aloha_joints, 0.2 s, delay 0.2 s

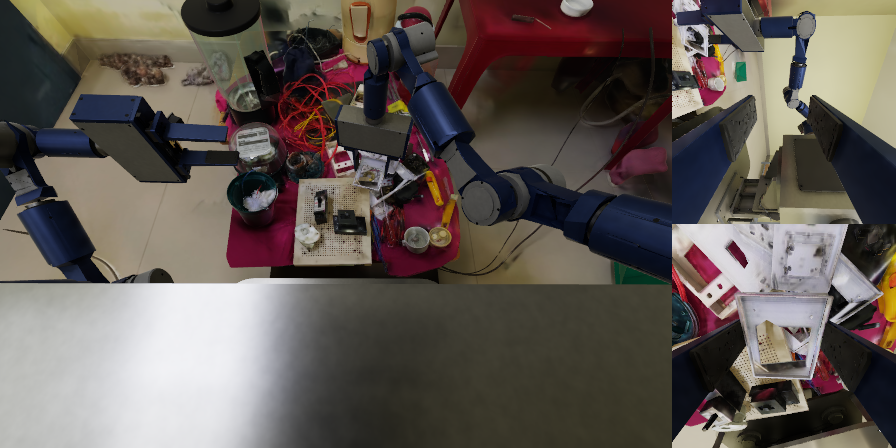R joints -42 114 86 -42 -17 95 38, 553 -87 108, 1 -8 -100, -31 -95 7, 70. L joints -105 -95 71 -113 -92 111 -37, 416 177 358, -1 -100 -3, -1 -3 100, 50. Torso joints 112. Base. Head 0 66. Camera 120 0 723, 41 1 -91, 0 -100 0
[-1.835, -1.655, 1.234, -1.976, -1.611, 1.937, -0.649, 0.58, -0.727, 1.997, 1.504, -0.741, -0.303, 1.657, 0.660, 0.81, 0.112, 0.000, 0.000, 0.000, 0.000, 1.148]

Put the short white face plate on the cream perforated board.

[-1.835, -1.655, 1.234, -1.976, -1.611, 1.937, -0.649, 0.58, -0.737, 2.093, 1.410, -0.704, -0.316, 1.644, 0.567, 0.68, 0.112, 0.000, 0.000, 0.002, 0.000, 1.148]
